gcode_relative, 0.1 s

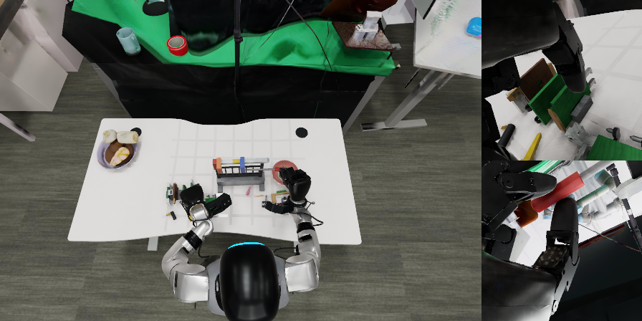R 365 -170 180, 90 40 -19, 24 -8 97, 12, tips -8 78 125, 2 99 124, -44 50 62. L 301 159 68, 0 -1 -100, -100 -5 0, 81, tips -19 -38 126, -22 -133 125, -52 -47 58. Camera 1 3 1077, 42 -2 -91, -8 -100 -2

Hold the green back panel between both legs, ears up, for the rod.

T1 G91 G1 X0.0 Y0.0 Z0.0 A0.0 B0.0 C0.0 S0.0
T2 G91 G1 X-0.8 Y-0.4 Z-0.5 A0.0 B0.0 C0.0 S86.8
